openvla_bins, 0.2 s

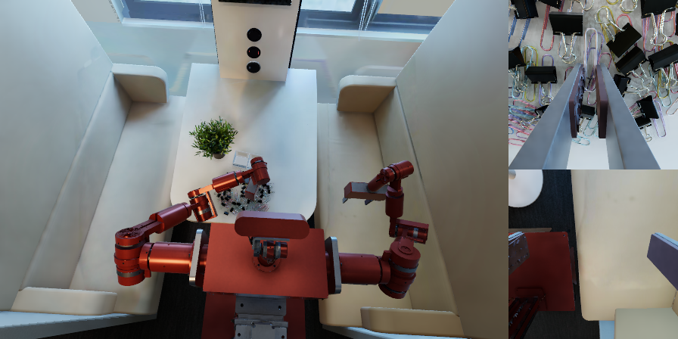R 456 144 1186, -2 41 91, 100 8 -2, 94. L 6 107 1279, -2 45 89, 35 -83 43, 9. Camera 1201, 2 -45 -89

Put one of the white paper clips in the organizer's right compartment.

128 128 128 128 128 128 255 128 128 128 128 128 128 0
